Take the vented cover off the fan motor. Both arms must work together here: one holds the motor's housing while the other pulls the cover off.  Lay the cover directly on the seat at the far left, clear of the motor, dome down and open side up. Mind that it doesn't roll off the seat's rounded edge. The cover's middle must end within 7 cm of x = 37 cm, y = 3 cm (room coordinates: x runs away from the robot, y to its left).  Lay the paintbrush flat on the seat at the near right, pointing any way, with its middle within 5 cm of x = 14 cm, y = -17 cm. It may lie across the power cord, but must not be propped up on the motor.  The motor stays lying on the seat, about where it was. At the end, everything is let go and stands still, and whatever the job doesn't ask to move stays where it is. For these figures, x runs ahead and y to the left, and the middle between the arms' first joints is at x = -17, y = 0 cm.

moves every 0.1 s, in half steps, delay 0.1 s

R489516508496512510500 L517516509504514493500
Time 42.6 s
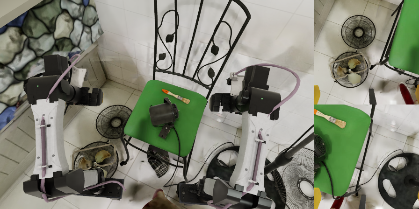C559 R569652343503587549600500494094 L434652351506588547600498492094

R476530515491522520500 L537530517507528487500
R466544525487532530500 L554542520509540480500
R464546529487538532500 L565536518512546477500
R464546529487542535500 L571532515514550475500
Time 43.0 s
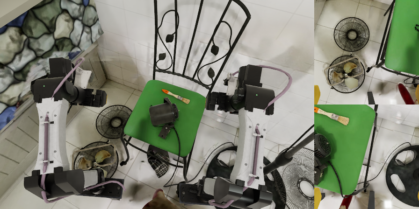C559 R565658345499590543599508486094 L438660355515587547598493481094

R460544528488544537500 L572528513516552473500
R459544529490544538500 L573528512516552473500
R456544529490544538500 L575528513517552472500
R454544528488544539500 L576532515514554472500
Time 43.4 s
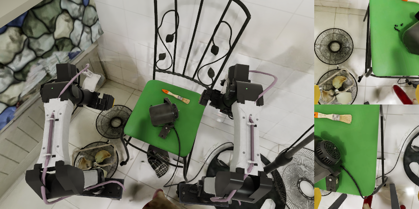C559 R560665349493593537591520465094 L446667359535581546590484460094

R452544528487542541500 L578536513514554472500
R452544528487542541500 L578538513513554470500
R452544528485542539500 L576538512513554470500
R452544525485542539500 L576534512513554470500
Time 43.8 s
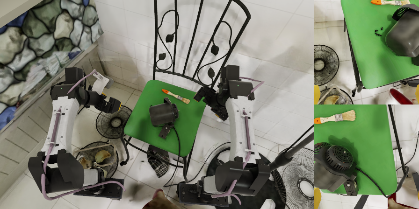C559 R554674353484593532576533443094 L457675363557573539574476437094

R452546525485542539500 L576534509516554470500
R452546525484542541500 L575534508516554470500
R452546525484542541500 L575532505516554470500
R452546525484540541500 L573532506517552469500
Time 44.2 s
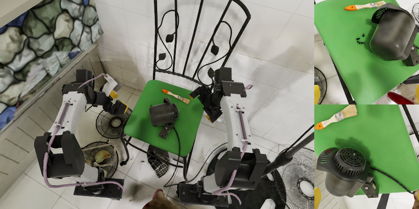C559 R549681357476592531559539429094 L465683365571565527556472422094

R450546521484540541500 L572532505519552468500
R450546521483540542500 L572530502517552466500
R452546519481538541500 L568526503519550468500
R462532512486528531500 L551504506520536475500
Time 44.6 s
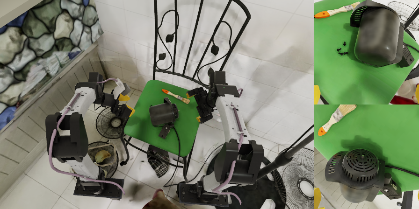C559 R543690361465588531533543416094 L476694366584554507528468409094

R465528510488520523500 L544492507520522480500
R469524511494512514500 L541488507517514483500
R469526511496508513500 L541496505509510486500
R474526508496504510500 L537506498500506489500
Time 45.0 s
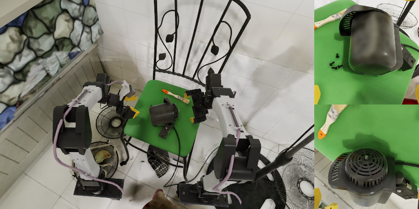C559 R539695363461587531523542412094 L481695367587549504518477404094

R476522507496504507500 L530512493496504490500
R479518507497502506500 L526512492493502490500
R482516507497502506500 L524510493492502491500
R484516507497502506500 L523508492492502491500
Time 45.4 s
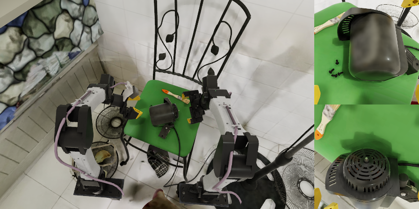C559 R538697364460586531521541411094 L484697368587548504517478404094

R482518507497502506500 L524508493492502491500
R483516505 L521508493492502491500
R484510504 L517506492492502491500
R489506503 L513502490493502493500
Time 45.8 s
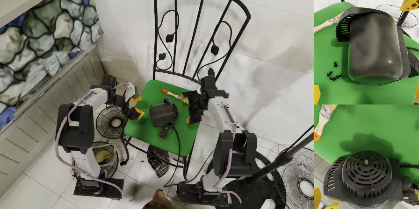C559 R536699364460586531519541411094 L486699368588548504516478404094

R489504503 L511498492494502491500
R489504503 L511498492494502491500
R489504503 L511496492494502491500
R489502503 L511496492494502491500
